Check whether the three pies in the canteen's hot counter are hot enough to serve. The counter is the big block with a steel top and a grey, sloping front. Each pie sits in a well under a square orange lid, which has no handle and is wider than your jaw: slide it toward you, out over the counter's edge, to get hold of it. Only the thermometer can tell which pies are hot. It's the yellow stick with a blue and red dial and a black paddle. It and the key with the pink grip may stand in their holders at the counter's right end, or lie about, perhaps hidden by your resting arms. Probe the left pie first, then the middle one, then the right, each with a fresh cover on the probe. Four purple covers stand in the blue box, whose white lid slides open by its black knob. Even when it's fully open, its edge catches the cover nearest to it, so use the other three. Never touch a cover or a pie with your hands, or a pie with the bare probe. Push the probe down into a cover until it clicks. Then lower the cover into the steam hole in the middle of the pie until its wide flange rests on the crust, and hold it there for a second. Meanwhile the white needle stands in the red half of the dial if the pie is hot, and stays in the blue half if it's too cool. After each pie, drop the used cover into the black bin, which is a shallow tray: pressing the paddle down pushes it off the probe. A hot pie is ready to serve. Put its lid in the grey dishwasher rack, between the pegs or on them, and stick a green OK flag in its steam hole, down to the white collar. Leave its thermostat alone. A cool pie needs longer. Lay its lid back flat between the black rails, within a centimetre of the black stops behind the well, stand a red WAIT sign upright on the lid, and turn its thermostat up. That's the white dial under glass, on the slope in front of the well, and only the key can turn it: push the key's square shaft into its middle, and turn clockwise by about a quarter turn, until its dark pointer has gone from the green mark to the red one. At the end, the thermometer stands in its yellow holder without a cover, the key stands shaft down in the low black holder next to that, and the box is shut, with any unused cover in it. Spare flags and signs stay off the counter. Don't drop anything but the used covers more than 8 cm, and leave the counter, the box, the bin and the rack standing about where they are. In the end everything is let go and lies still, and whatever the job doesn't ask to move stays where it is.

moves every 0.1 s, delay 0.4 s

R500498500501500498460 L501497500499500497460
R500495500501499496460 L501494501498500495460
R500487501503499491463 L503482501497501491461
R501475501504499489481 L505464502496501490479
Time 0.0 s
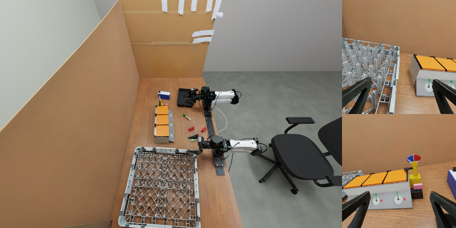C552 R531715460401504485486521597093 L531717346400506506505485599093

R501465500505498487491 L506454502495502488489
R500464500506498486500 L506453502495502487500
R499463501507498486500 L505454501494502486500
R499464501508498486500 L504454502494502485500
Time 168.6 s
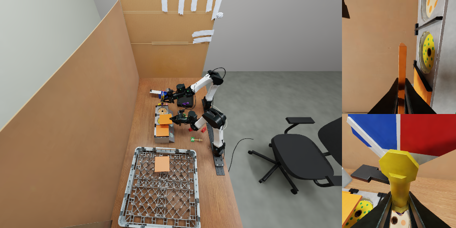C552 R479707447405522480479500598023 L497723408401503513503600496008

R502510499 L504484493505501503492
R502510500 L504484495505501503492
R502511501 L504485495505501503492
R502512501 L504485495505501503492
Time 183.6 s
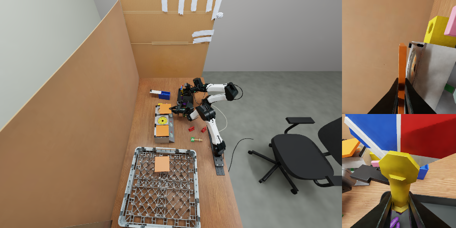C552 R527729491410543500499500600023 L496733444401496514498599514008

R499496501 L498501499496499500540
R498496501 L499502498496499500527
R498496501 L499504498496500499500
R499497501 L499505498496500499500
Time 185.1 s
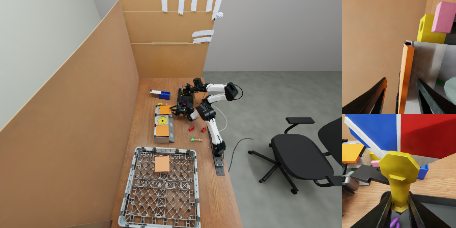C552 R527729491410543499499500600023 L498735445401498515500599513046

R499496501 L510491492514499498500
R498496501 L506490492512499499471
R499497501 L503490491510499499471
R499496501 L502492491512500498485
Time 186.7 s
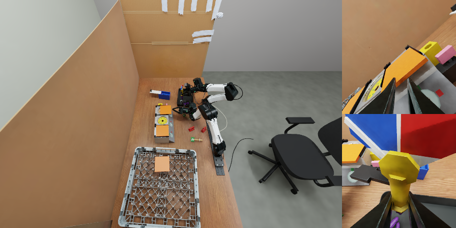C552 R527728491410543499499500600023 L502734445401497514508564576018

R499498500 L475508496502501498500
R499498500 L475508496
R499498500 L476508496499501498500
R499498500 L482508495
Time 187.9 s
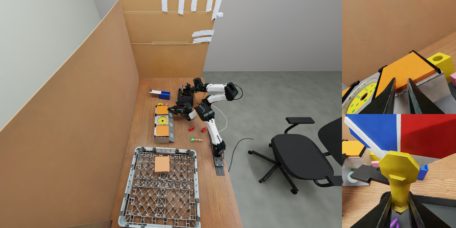C552 R527728491409543499499500600023 L492733444401496513510549587018

R499498501 L515492495516501497500
L518485494512500497500
L520479493508500498500
L521475500504504496481
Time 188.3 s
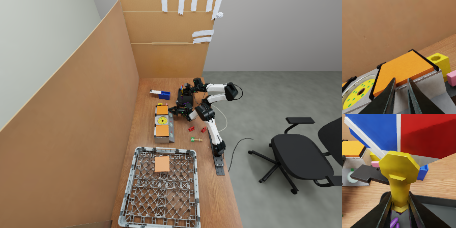C552 R527728491409542499499499600023 L494735444401497514512538592018

L520476506501509494481
L517471514503514492500
R500498501 L516465521506518491500
L517461527508522490500
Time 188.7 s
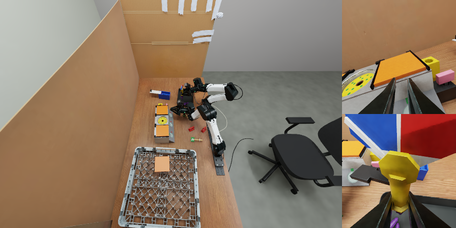C552 R527728491409542499499499600023 L500732445401499516514529595004

L519459531509524490500
L520459533510525489500
L522459535510525489500
L523459534509526489500
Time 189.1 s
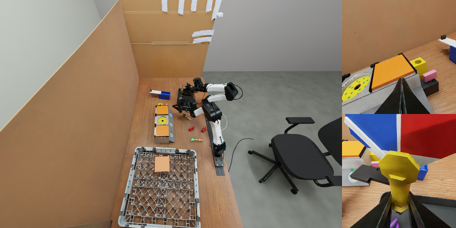C552 R527728491409542499499499600023 L504725450404510528529528591000

L523460533508526489500
L524460532508526488500
L523459530508526488500
L522470531506525487500
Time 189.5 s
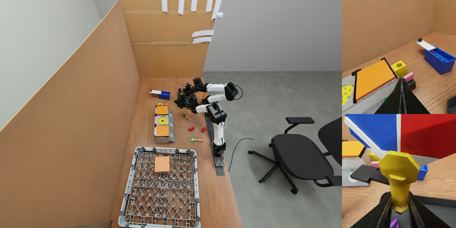C552 R527728491409542500499499600023 L509718459415521548552518584000

L522481531504525486500
L519481528503524486500
L517482525503523487500
L513492519503519489500
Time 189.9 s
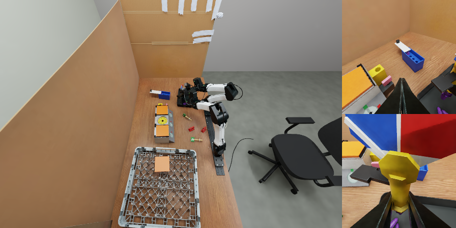C552 R527728491409542500499499600023 L515712470433530568572506569000

L511505514501515491500
L507513507499510493500
L502516502498506495500
L499515498498503497500
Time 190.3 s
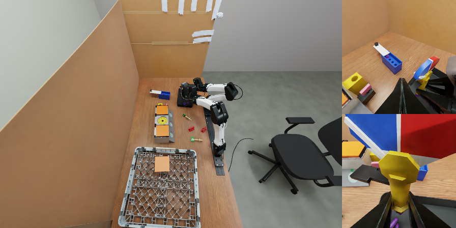C552 R527728491409542500499499600023 L521703480453533582585494552000

L497515496498502498500
L497517495497501498500
L497521494496501498500
L497524494496501498500
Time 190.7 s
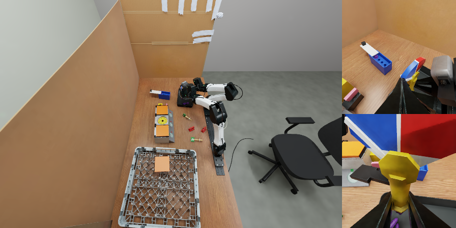C552 R527728491409542500499499600023 L524705482461535585588489545000

L497524494496501498500
L498524493495501497500
L498524493495501497500
L498524493495501497500
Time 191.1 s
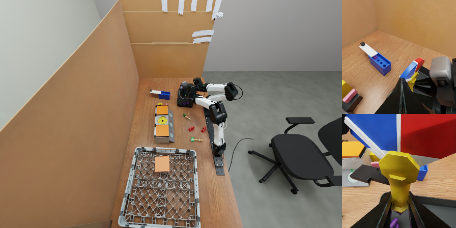C552 R527728492409542500499499600023 L523705483461533586589489545000

L498524493495501497500
L498524493495501497500
L498524493495501497500
L498520494496501498500
L499511496497501499500
L500503498
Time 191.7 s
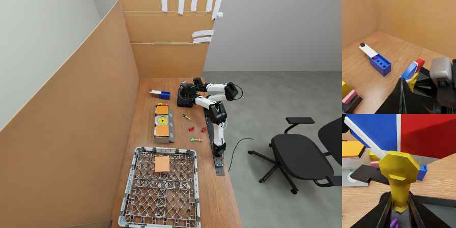C552 R527728492409542500500499600023 L523706483461534586589489545000

hold
hold
L499500498
L499499498
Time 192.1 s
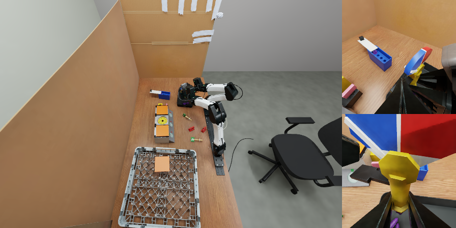C552 R527728491409542499499500600023 L523711482462537585589488545000

L499499499
L499498499
hold
L499498499
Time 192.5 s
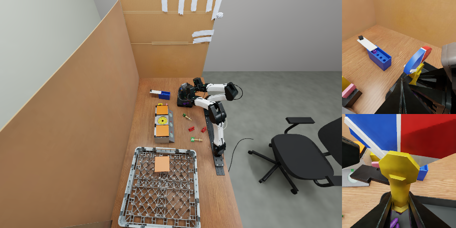C552 R527728491409542499499499600023 L523711481463538585589488545000

L499498499
L499498499
L499498499
L499498499
L500498499
L500498499
L500498499
R500501500 L501504498
L502509498499502501500
L502516498
L501518499
R498495499500499502490 L501519500
R497489499500498504490 L501520501
R497489499500498503490 L503529499495500497500
R497490498500498503490 L505543496491500495500
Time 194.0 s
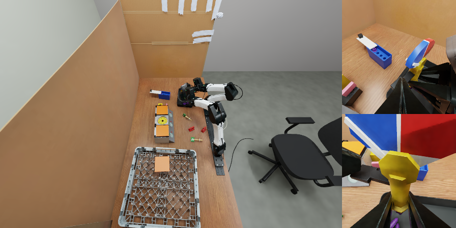C552 R527728491409542499499499600023 L523714480463538585589489544000

R497490498500499503490 L505542496491500495500
R497490499500499503490 L505536497492500496500
R498493500499500502490 L503515498496500498500
R500498501499500501490 L502500499499500499500
